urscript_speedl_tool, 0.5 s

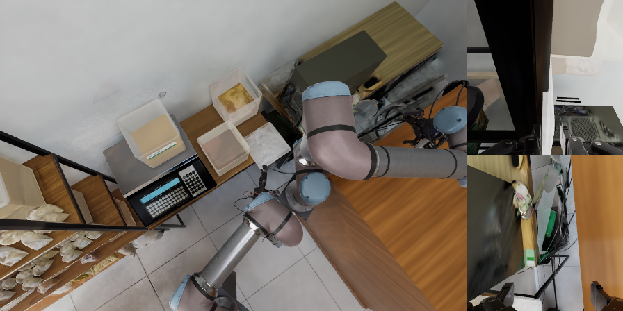R 655 890 373, -27 91 31, 41 40 -82, 88. L 165 1264 315, 17 -1 99, 0 -100 0, 26. Camera 1268, 0 96 29, 100 0 0

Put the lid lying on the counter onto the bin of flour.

speedl(in_tool([0.000, 0.000, 0.000, 0.00, 0.00, 0.00]), a=5) # right
rq_move(0) # right
speedl(in_tool([0.000, -0.001, 0.021, 0.00, 0.00, 0.00]), a=5) # left
rq_move(186) # left
